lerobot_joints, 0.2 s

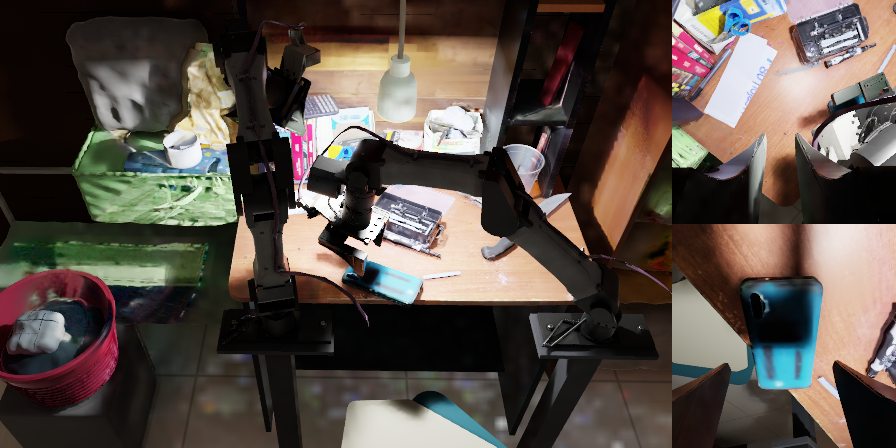R joints 72 143 136 -77 1 7, 144 137 75, 5 9 -99, 91 -42 0, 87. L joints 12 83 97 -82 41 49, 285 278 297, 41 -58 -70, -74 -66 12, 24. Camera -697 184 1033, 70 1 -72, 2 -100 0
{"right_j1.pos": 72.1, "right_j2.pos": 142.6, "right_j3.pos": 135.8, "right_j4.pos": -77.4, "right_j5.pos": 0.9, "right_j6.pos": 7.1, "right_grip.pos": 100, "left_j1.pos": 12.1, "left_j2.pos": 83.3, "left_j3.pos": 97.0, "left_j4.pos": -82.2, "left_j5.pos": 41.2, "left_j6.pos": 49.2, "left_grip.pos": 27}

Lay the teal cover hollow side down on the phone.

{"done": true}
